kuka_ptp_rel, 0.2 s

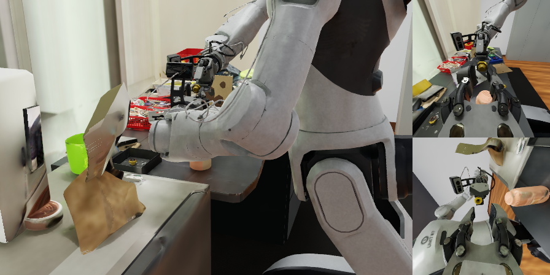R joints 9 -44 -40 -93 77 -30 44, 348 -30 228, -12 97 -20, 2 -20 -98, 34. L joints 76 -50 -48 -94 71 -40 36, 327 33 224, 20 -96 19, -98 -21 0, 21. Camera -169 1136 543, 36 -86 -35, -92 -39 -1

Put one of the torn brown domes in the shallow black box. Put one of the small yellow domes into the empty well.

R: PTP_REL {A1 -1.30, A2 0.01, A3 0.59, A4 1.10, A5 1.45, A6 -1.88, A7 2.62}
R: GRIP(33.5)
L: PTP_REL {A1 -0.89, A2 -2.21, A3 0.77, A4 1.97, A5 1.80, A6 -0.04, A7 2.72}
L: GRIP(9.1)
